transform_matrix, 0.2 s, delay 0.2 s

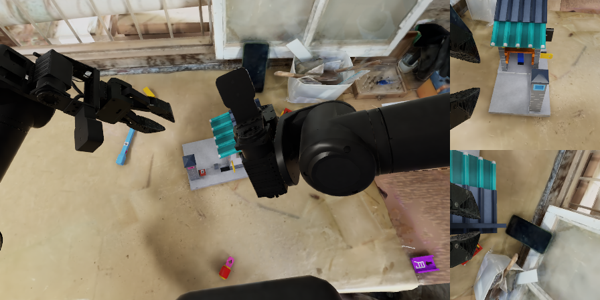R 466 -75 228, 74 -12 -67, 17 -92 35, 19. L 487 138 172, 4 -63 -78, -18 76 -62, 36. Camera 164 16 718, 40 -3 -91, -7 -100 0
right matrix: 0.654 0.166 0.738 0.466 0.365 -0.924 -0.116 -0.075 0.662 0.345 -0.665 0.228; gripper: 0.019
left matrix: -0.984 -0.175 0.035 0.487 -0.158 0.761 -0.629 0.138 0.084 -0.625 -0.777 0.172; gripper: 0.036

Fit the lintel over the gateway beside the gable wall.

right matrix: 0.654 0.165 0.739 0.466 0.365 -0.924 -0.116 -0.075 0.663 0.346 -0.664 0.228
left matrix: -0.956 0.016 0.291 0.466 -0.095 0.926 -0.366 0.234 -0.276 -0.377 -0.884 0.105; gripper: 0.035
